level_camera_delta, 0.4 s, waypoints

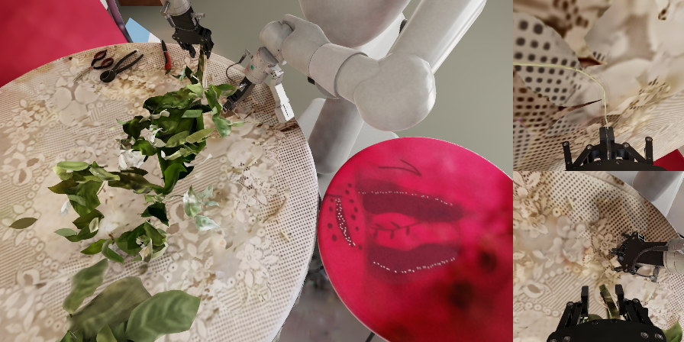R -176 589 678, 11 99 11, 96 -8 -26, 32. L -120 780 660, -54 84 -2, -55 -36 -75, 0. Camera 801, -5 87 50, 100 6 0

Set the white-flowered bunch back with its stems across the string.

R500500500500500500468 L500500500500500500516
